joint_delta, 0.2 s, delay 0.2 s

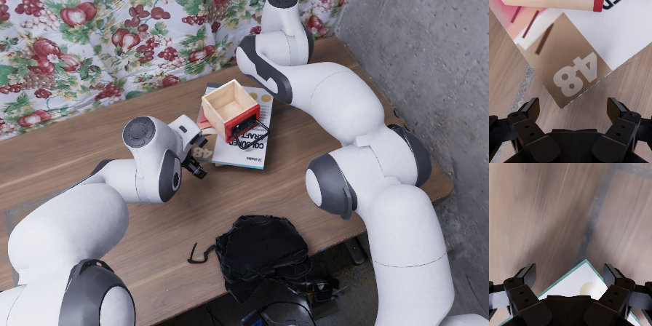R joints -7 55 -1 -57 2 118 20, 799 -357 141, 10 0 -99, -95 -29 -10, 81. L joints 6 37 -30 -107 11 157 -1, 652 -45 116, 22 -30 -93, -93 -36 -10, 81. Camera 105 37 1043, 45 -20 -87, -41 -91 0

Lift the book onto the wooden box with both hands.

R486517502546500471488501 L533467482456480507523499
